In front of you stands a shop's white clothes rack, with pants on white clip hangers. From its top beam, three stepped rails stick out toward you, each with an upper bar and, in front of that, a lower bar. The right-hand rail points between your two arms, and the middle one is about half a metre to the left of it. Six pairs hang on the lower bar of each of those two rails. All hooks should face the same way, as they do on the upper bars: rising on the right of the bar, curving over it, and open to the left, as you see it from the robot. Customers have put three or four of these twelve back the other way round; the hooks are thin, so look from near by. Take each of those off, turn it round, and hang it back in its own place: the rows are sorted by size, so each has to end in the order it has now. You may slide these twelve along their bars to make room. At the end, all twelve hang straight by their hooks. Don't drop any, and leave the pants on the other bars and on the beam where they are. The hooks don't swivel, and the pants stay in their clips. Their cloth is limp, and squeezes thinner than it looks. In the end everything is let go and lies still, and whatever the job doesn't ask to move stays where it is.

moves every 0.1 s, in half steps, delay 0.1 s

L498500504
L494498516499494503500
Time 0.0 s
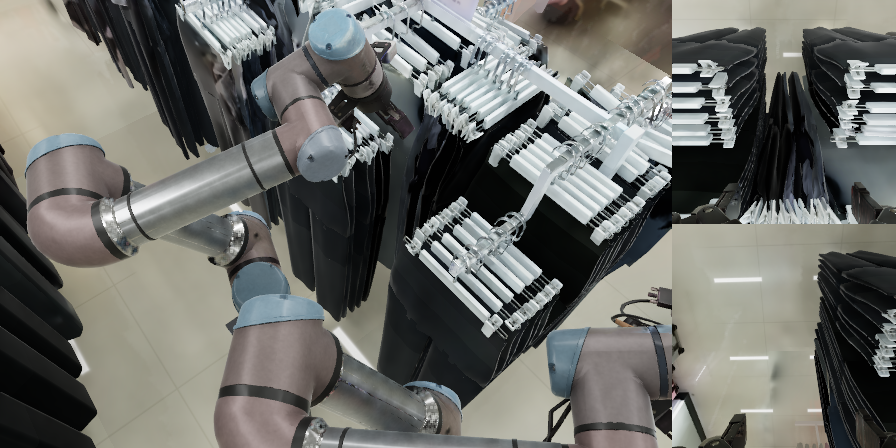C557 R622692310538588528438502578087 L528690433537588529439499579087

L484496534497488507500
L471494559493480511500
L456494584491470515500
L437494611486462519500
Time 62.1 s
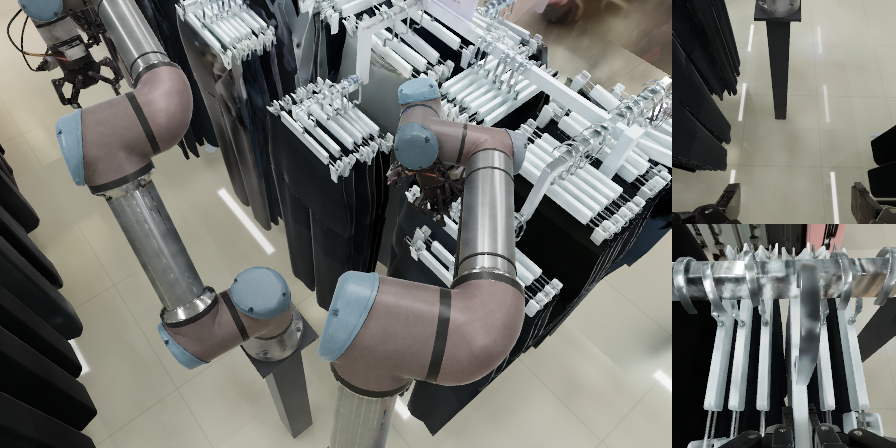C557 R559739405527591468423500436013 L358727478526591467422500437087

R460504530500486500490
R460504530498486501490
R462504529498486501490
R461504527498486501490
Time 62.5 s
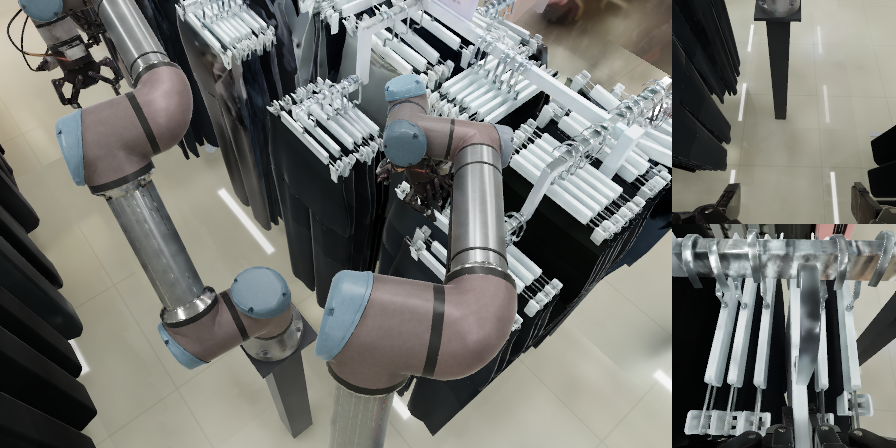C557 R554739409529591469427500432013 L358727478526591467422500437087

R459504526500486500490
R459504526499486498490
R458504527499486498490
R459504528499486498490
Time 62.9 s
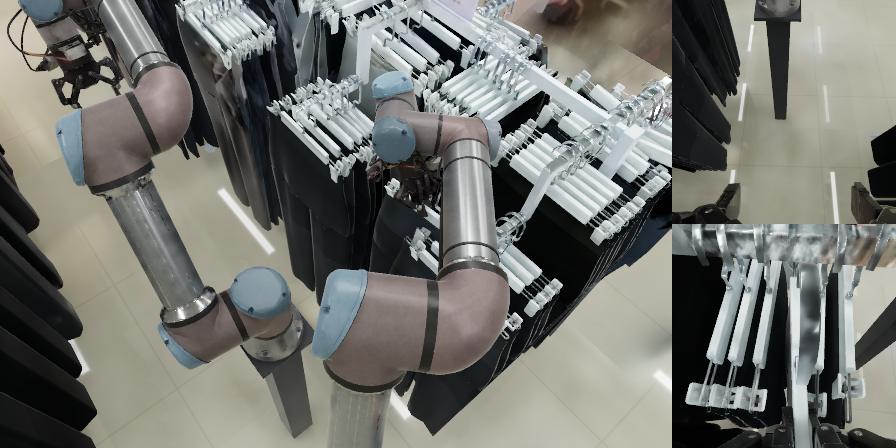C557 R549739412530591471431500428013 L358727478526591467422500437087

R459504528500486500490
R459504528500486500490
R459504526498486501490
R459502526500486500490
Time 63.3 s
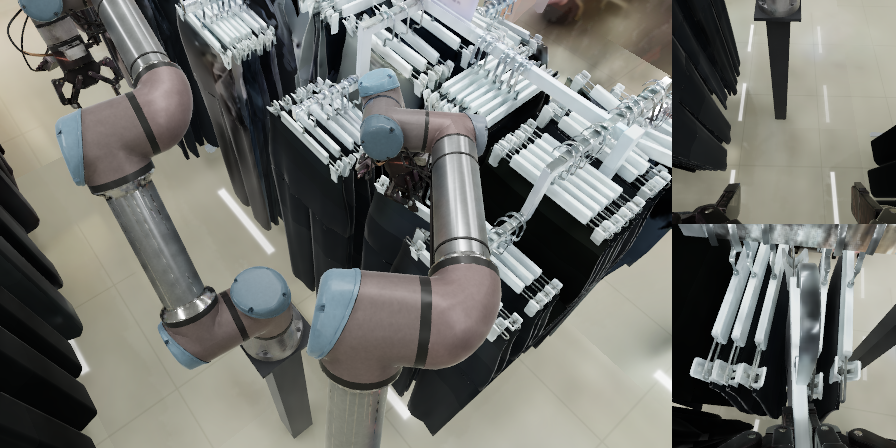C557 R544739415532591473435500424013 L358727478526591467422500437087

R458500524500486500490
R457500522499486498490
R456500523497486499490
R456500523497486499490
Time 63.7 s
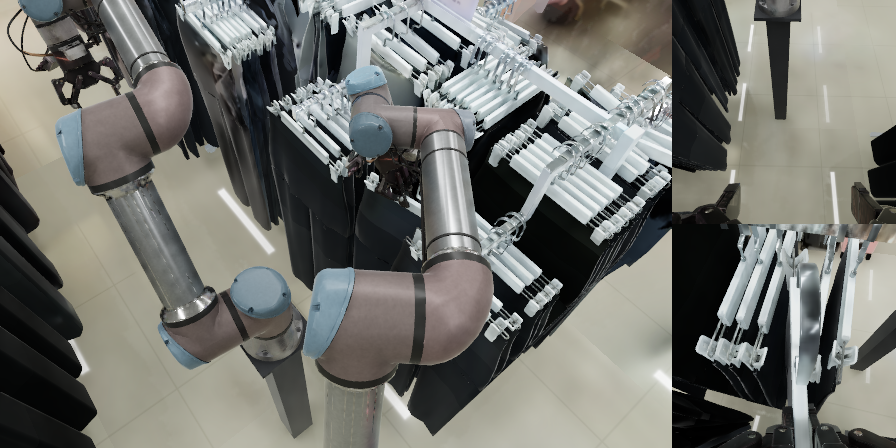C557 R539739418534591475439500420013 L358727478526591467422500437087

R461500520497488499490
R441472526500480500490
R419444532500474500490
R395420533500464500490
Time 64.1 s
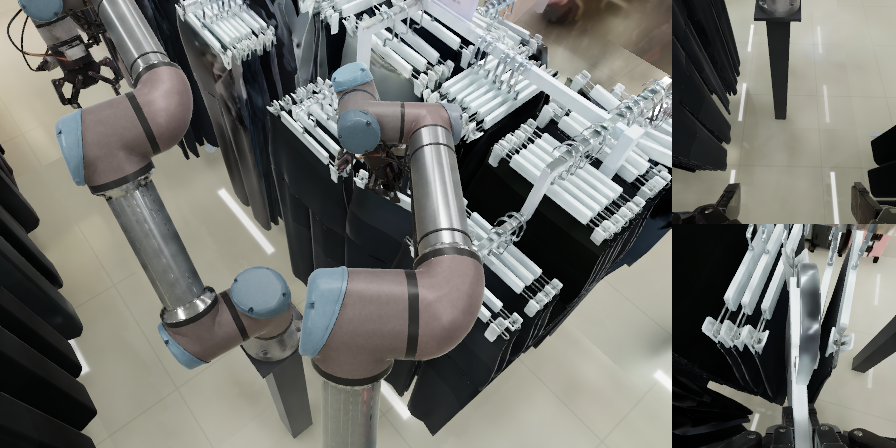C557 R534737421535591477444500417013 L358727478526591467422500437087

R383406532500458500490
R393424522499462498490
R411446513499466498490
R428468505499472498490
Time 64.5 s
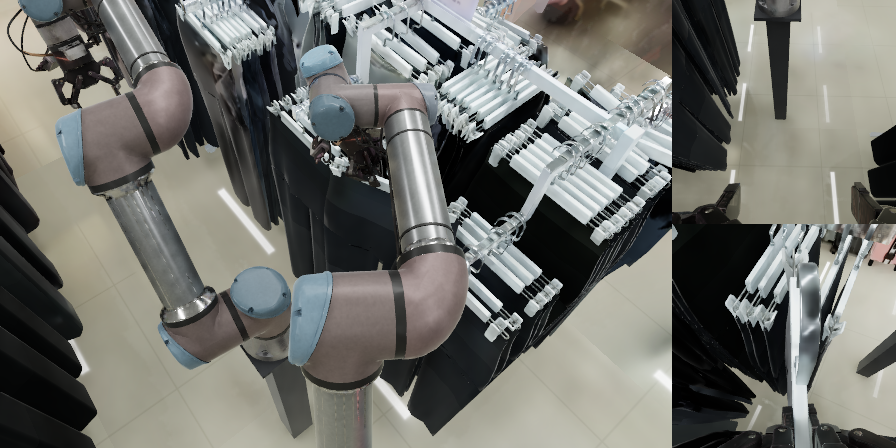C557 R521727425538591483458500409013 L358727478526591467422500437087

R440482502497476499490
R455492500497482499490
R458496498498480501490
R459500495500478500490
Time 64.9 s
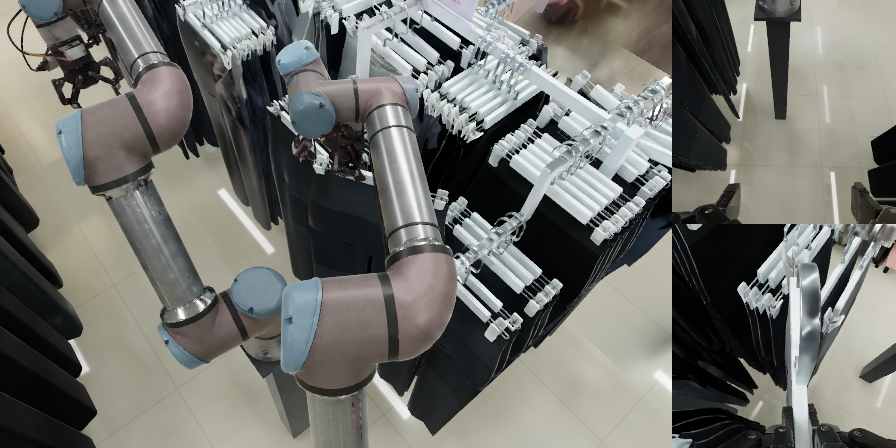C557 R513724425540591486467500406013 L358727478526591467422500437087

R457502492500474500490
R455502488500472500490
R458500489500474500490
R458500486499466498490
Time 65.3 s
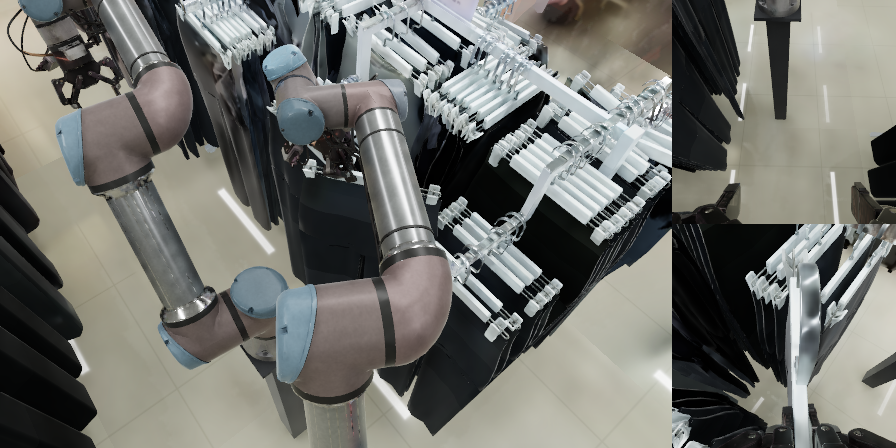C557 R508724424541591490477500403013 L358727478526591467422500437087

R459500483499458498490
R466500484499460498490
R474500481500452500490
R481502481500446500490
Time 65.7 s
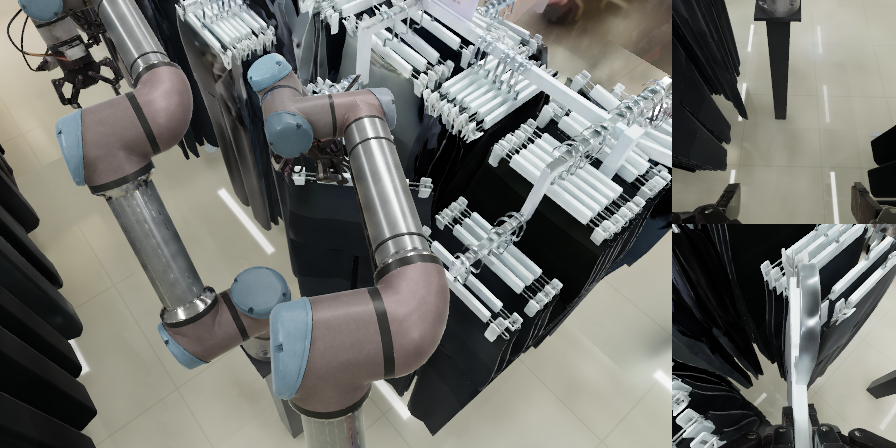C557 R504724423542590496492500400013 L358727478526591467422500437087

R489502479500440500490
R498502478502436499490
R506500475502432499490
R512500474502432499490
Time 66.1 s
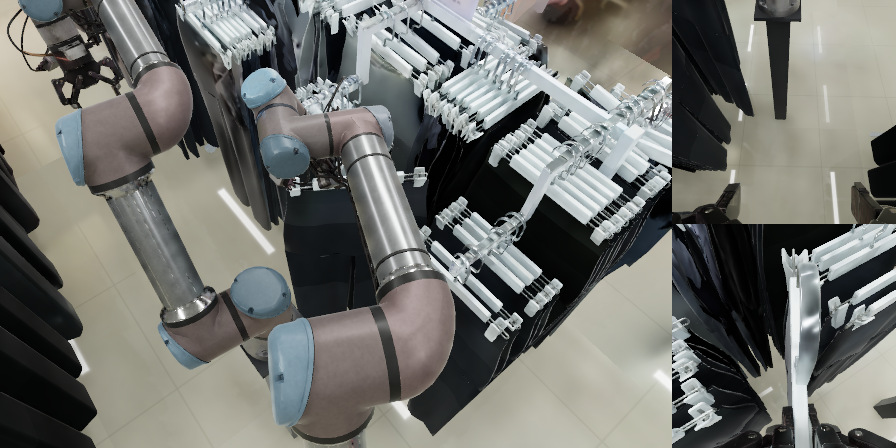C557 R502724420542591506515500401013 L358727478526591467422500437087

R518500469501430497490
R525500468499430498490
R522502474499448498490
R523502473500450500490
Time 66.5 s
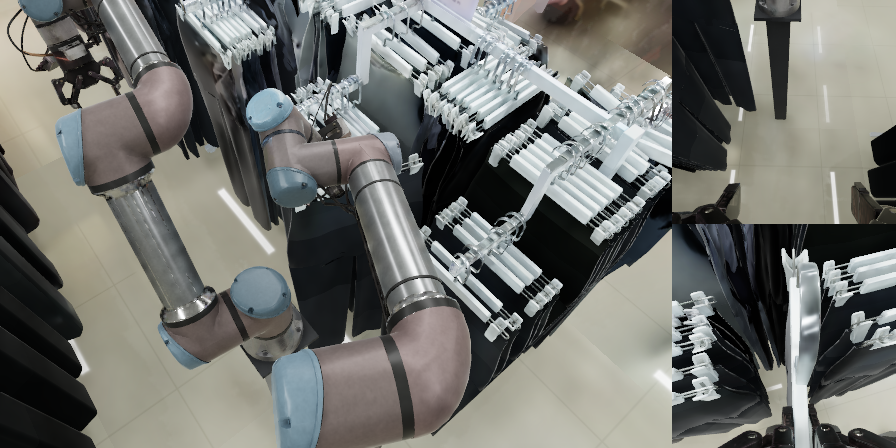C557 R503724417539590518543500410013 L358727478526591467422500437087

R524502471500452500490
R523502473500458500490
R524502471500456500490
R526502470500456500490
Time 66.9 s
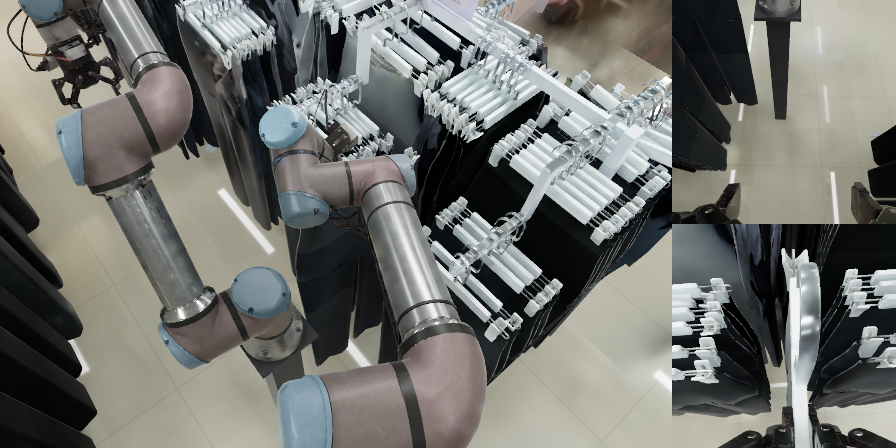C557 R506724414534590525560500420013 L358727478526591467422500437087

R526502470500458500490
R527502468500456500490
R528502466502456499490
R530500465502456499490
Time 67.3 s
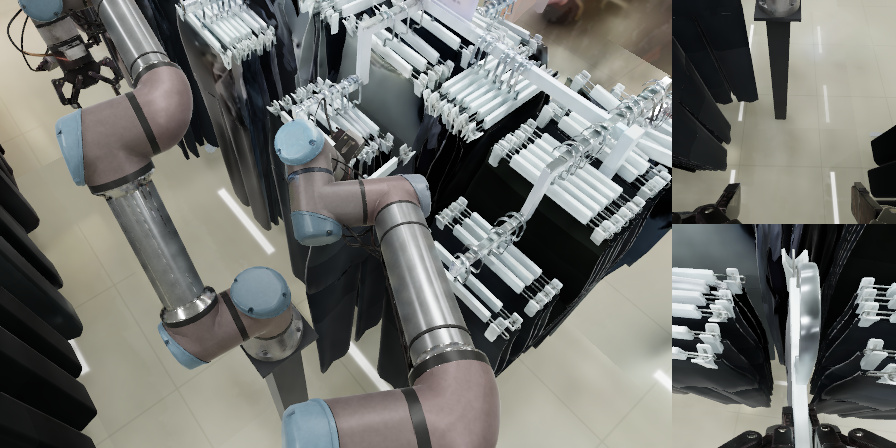C557 R509724410529591531573500432013 L358727478526591467422500437087

R530500465502456499490
R530500462500456500490
R530502462500458500490
R524502471500466500490
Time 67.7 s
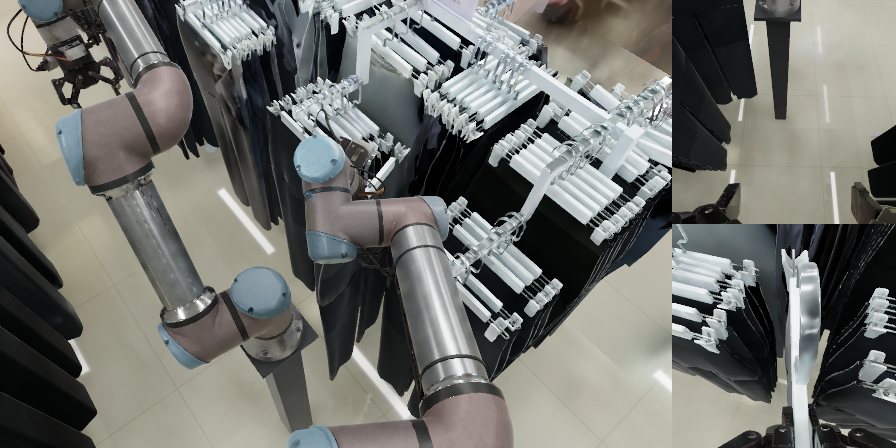C557 R512723406523590536585500447013 L358727478526591467422500437087

R524502471500468500490
R526502470500468500490
R526502467500466500490
R526502467500468500490
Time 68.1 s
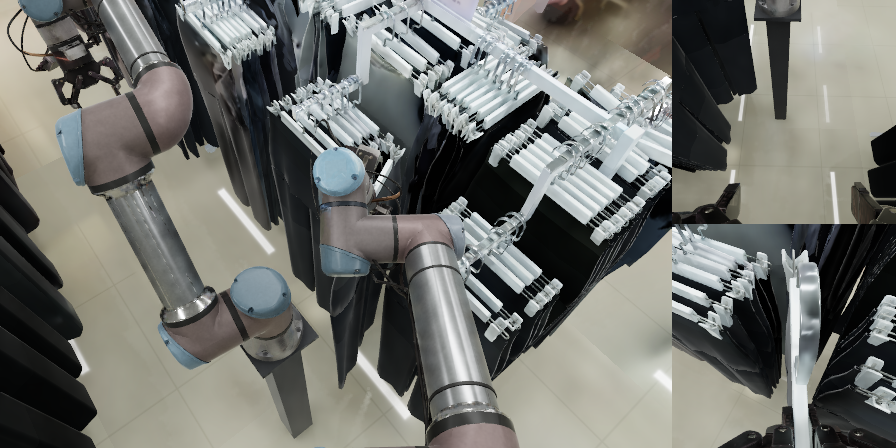C557 R515724402517590539591500459013 L358727478526591467422500437087

R526502467500466500490
R528502466502466499490
R530502465502466499490
R528502466502468499490
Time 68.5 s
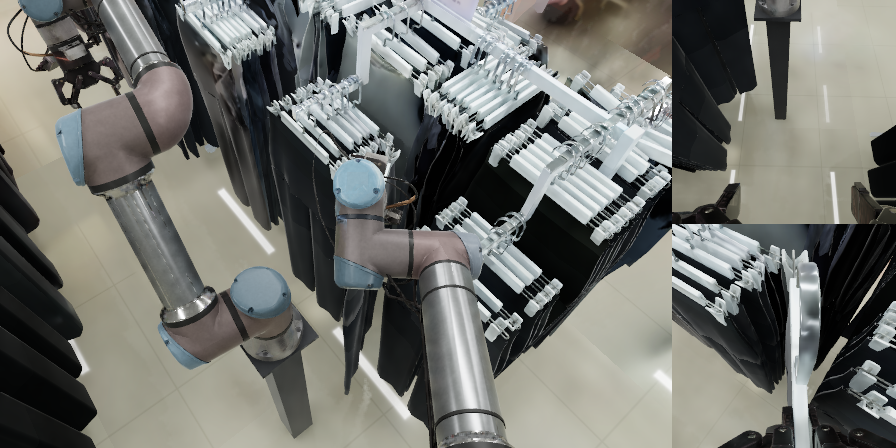C557 R519724398512590541596500473013 L358727478526591467422500437087

R530502465500468500490
R530502465500468500490
R529502463500468500490
R530502462500468500490
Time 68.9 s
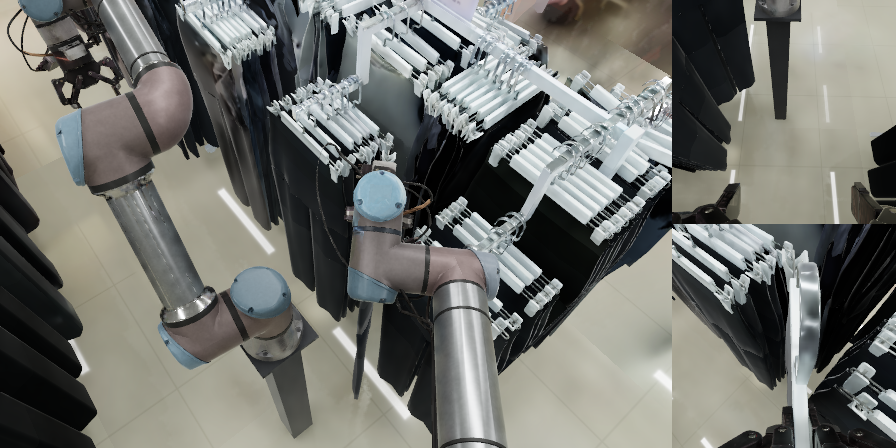C557 R522723394506590543599500486013 L358727478526591467422500437087

R525502468500474500490
R525502468500474500490
R525502468500476500490
R528502466500474500490
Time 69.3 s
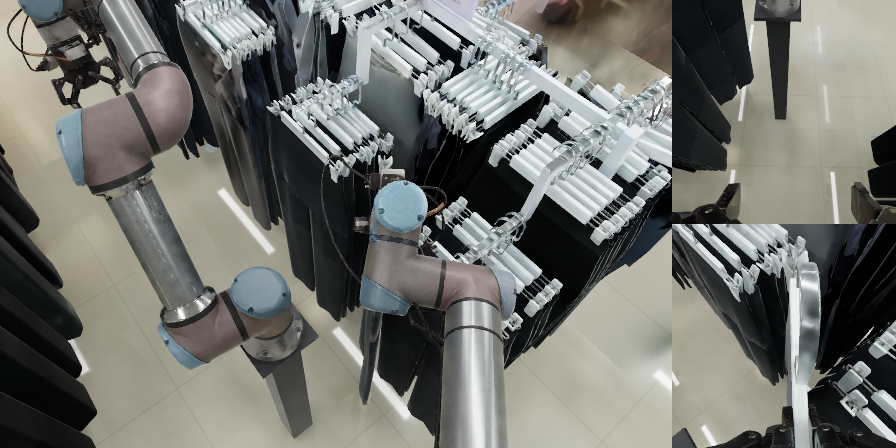C557 R525723389501590543600500498013 L358727478526591467422500437087

R530504465500472500490
R528504466500474500490
R528504466500476500490
R528504466500476500490
